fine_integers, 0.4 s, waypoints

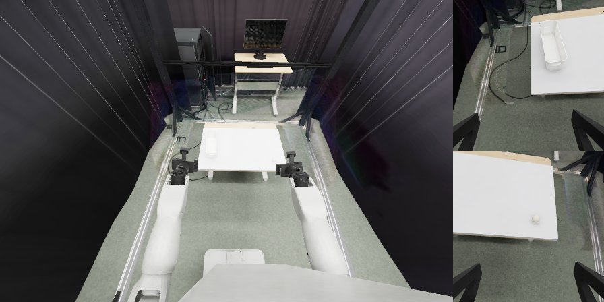R 582 -284 397, 76 -7 -65, 1 -99 13, 90. L 595 288 425, 80 7 -60, -1 -99 -14, 89. Base. Camera 161 58 1139, 58 0 -82, 0 -100 0
58196,-28391,39710,27559,951,12583,8969,59457,28750,42513,-27053,1135,-13422,8904,0,0,0

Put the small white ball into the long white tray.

58196,-28394,39710,27558,951,12583,8970,59529,28751,42594,-27044,1133,-13440,8904,1978,-344,-190
